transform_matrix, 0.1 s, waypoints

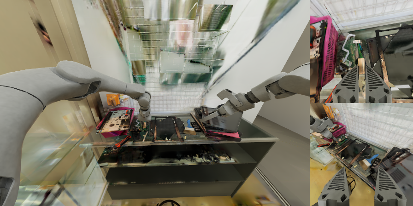R 553 -318 231, 50 40 -77, 61 -79 -1, 119. L 681 127 71, 38 10 -92, -6 -99 -14, 24. Base. Camera 52 26 572, 91 1 -41, 0 -100 -2
right matrix: 0.609 0.612 0.504 0.553 0.466 -0.791 0.397 -0.318 0.642 -0.007 -0.767 0.231; gripper: 0.119
left matrix: 0.922 -0.057 0.384 0.681 -0.104 -0.989 0.104 0.127 0.374 -0.136 -0.918 0.071; gripper: 0.024
base: 0.000 0.000 0.000

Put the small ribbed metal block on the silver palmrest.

right matrix: 0.609 0.613 0.504 0.553 0.466 -0.790 0.398 -0.318 0.642 -0.007 -0.767 0.231
left matrix: 0.926 -0.059 0.373 0.684 -0.105 -0.989 0.104 0.139 0.363 -0.135 -0.922 0.081; gripper: 0.000
